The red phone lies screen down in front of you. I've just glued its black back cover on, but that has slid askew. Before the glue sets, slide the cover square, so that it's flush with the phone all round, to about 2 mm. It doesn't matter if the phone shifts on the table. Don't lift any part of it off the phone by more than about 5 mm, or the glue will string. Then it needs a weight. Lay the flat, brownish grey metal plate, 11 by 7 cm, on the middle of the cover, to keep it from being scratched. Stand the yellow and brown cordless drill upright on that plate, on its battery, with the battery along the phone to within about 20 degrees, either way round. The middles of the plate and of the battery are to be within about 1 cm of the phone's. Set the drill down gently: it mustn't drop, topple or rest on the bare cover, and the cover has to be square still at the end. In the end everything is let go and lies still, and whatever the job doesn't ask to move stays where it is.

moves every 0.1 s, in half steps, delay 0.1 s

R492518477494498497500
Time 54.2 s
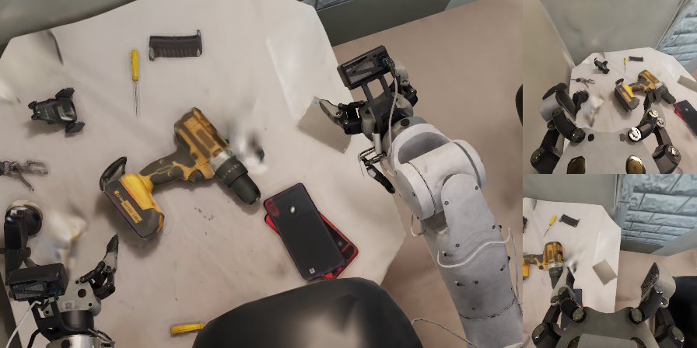C580 R538773337465557575591502541121e590763225 L426768279484527595598496518120e457741139

R485536453490498496500
R479548439489496494500
R485532459492496497500
R485530459490498496500
R483536452489498494500
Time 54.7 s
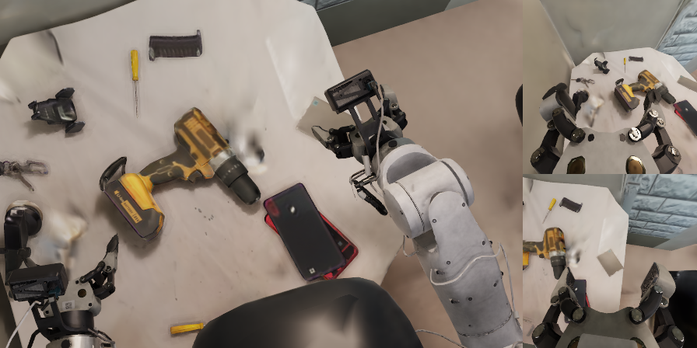C580 R535781327466563570590502543121e591763220 L426768279484527595598496518120e457741139

R476546439489496494500
R486530460493498496500
R485530459492496497500
R483536452490496496500
R478548438486496494500
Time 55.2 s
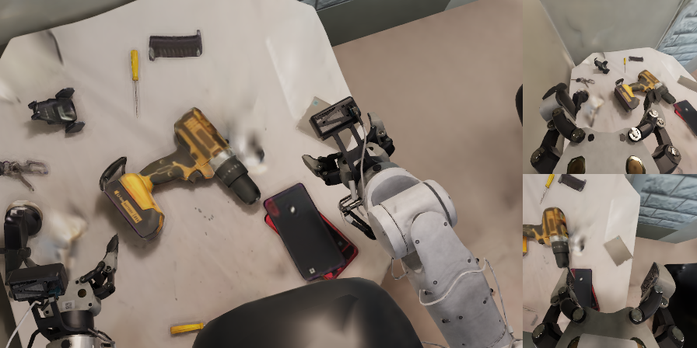C580 R531789316467569564589501545121e591762214 L426768279484527595598496518120e457741139

R485530459490498496500
R485530459492498497500
R483538452490498496500
R478548438486496494500
R487532459490498496500
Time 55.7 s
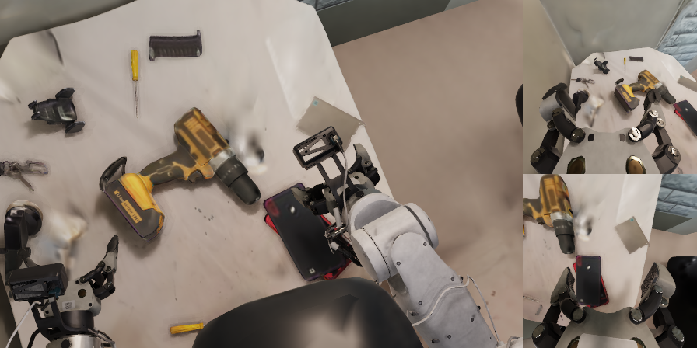C580 R527798304469576557589501547121e591761209 L426768279484527595598496518120e457741139

R486532458490498496500
R485540450489496494500
R479548442489496494500
R487534459493498496500
R487526465492498497500
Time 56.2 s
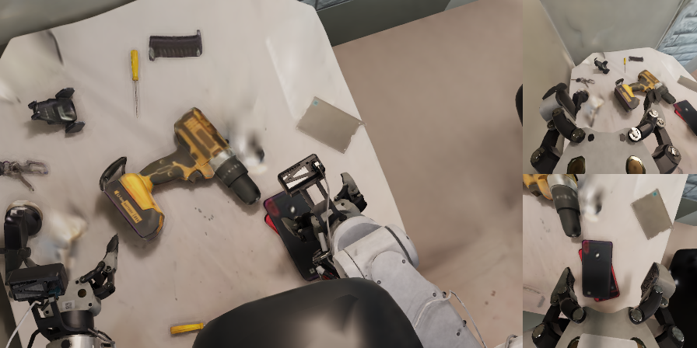C580 R524807293471582550587501548121e590760205 L426768279484527595598496518120e457741139

R489524469492498497500
R489524469493498496500
R493520473494498497500
R493516479
R494514483496500499500
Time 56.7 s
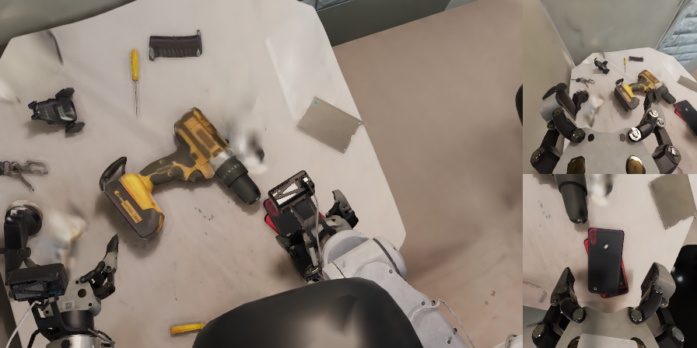C580 R522812286473585546587501550121e589760203 L426768279484527595598496518120e457741139

R496514484
R494512486496500499500
R497510486
R496510487497498497500
R497508489
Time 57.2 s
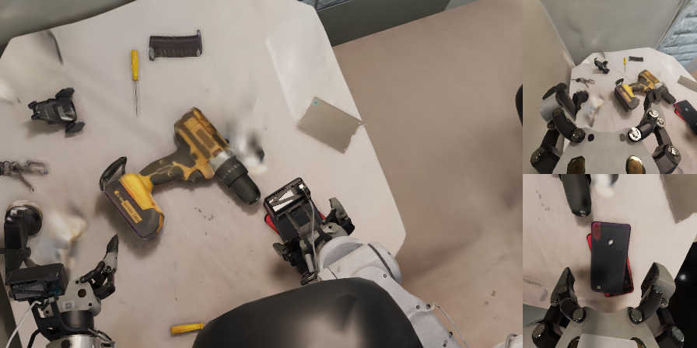C580 R521814283474586543587501550121e589759202 L426768279484527595598496518120e457741139

R497506494
hold
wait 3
R499504501497500500496
R497510506494500497500
R499510507494500497500
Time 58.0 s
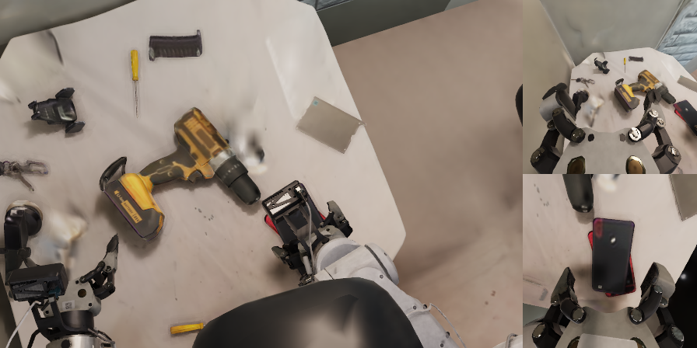C580 R520816282474587541586501550119e588760202 L426768279484527595598496518120e457741139

R499510510494500497495
R499512507493498496500
R497510508496498496500
R499510510496500496500
R497510508493500496500
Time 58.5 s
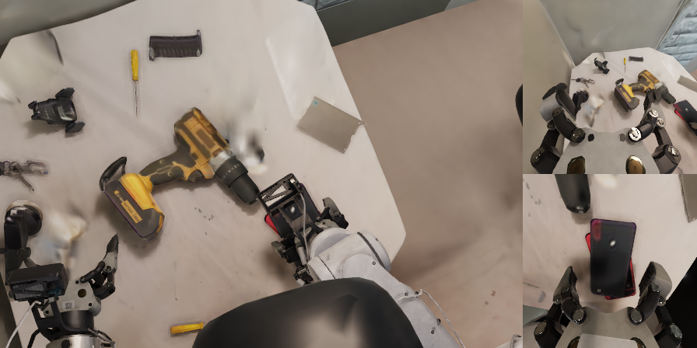C580 R520818284477590537586501551114e585762206 L426768279484527595598496518120e457741139

R497510508494498497500
R499510510494498497495
R500512508493498496495
R499508510496500496494
R497510508496500496494e477504508
